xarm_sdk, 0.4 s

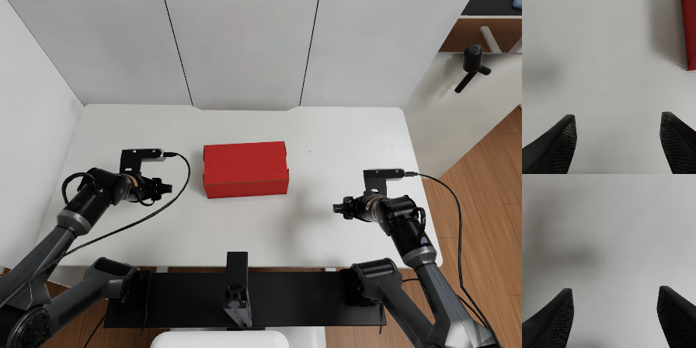R 173 -292 171, 43 0 -90, 0 -100 -1, 60. L 215 259 188, 40 -2 -92, -1 -100 1, 59. Camera -143 -25 933, 48 -2 -88, -1 -100 1
right.set_servo_cartesian([172.7, -291.8, 171.0, -179.7, -25.6, -0.2])
right.set_gripper_position(507)
left.set_servo_cartesian([215.4, 258.5, 188.4, 179.3, -23.6, -0.6])
left.set_gripper_position(502)

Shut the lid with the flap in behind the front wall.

right.set_servo_cartesian([172.7, -291.8, 170.9, -179.6, -25.7, -0.2])
left.set_servo_cartesian([173.4, 290.2, 171.3, 179.9, -25.2, 0.1])
left.set_gripper_position(509)
